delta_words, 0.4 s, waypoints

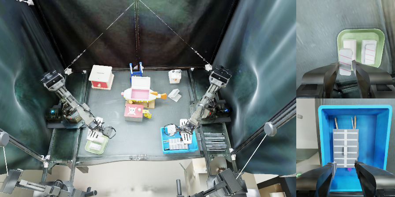R 220 1196 461, -17 99 -1, -6 0 100, 30. L -314 1245 503, 2 100 4, -29 5 -96, 23. Camera 1340, 1 85 53, 100 -1 0

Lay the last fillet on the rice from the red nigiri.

R down 1 tipaway 0 open 1 L left 12 down 30 near 8 ccw 1 tipleft 1 close 11
